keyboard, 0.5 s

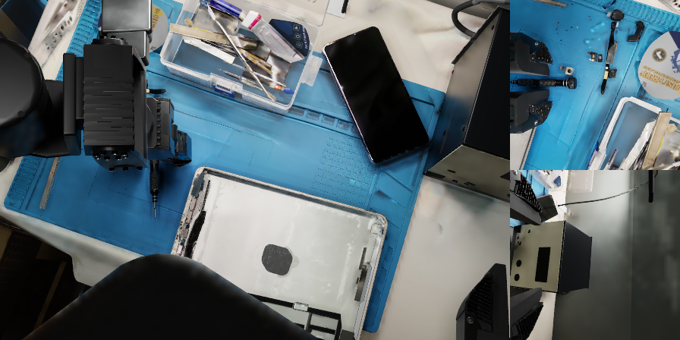R 265 627 32, 16 27 95, 99 -2 -16, 82. L -123 822 170, 0 100 0, 100 0 3, 20. Camera 838, 0 98 18, 100 0 0

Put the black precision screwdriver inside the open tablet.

L> d2 f1 s2 x1
